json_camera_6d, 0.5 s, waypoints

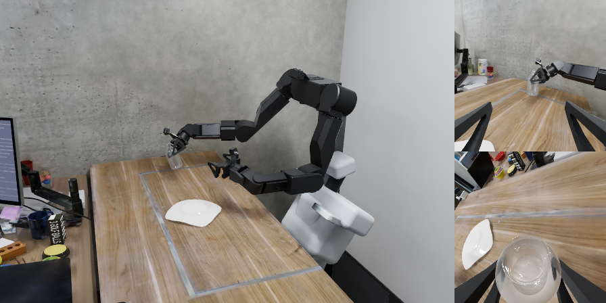R -287 16 2062, -42 76 -49, -53 23 82, 56. L -44 37 1788, -73 -41 55, 68 -36 63, 94. Camera 858, 0 -94 -34
{"right": {"position": [-0.287, 0.016, 2.062], "rotation": [-0.737, -0.603, -0.306, -0.527, 0.229, 0.819], "gripper": 0.056}, "left": {"position": [-0.044, 0.037, 1.788], "rotation": [0.065, -0.835, -0.547, 0.683, -0.362, 0.634], "gripper": 0.094}}

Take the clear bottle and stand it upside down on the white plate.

{"right": {"position": [-0.267, -0.017, 2.008], "rotation": [-0.875, -0.478, -0.077, -0.362, 0.539, 0.761], "gripper": 0.052}, "left": {"position": [-0.056, 0.038, 1.805], "rotation": [0.036, -0.568, -0.822, 0.618, -0.634, 0.465], "gripper": 0.095}}
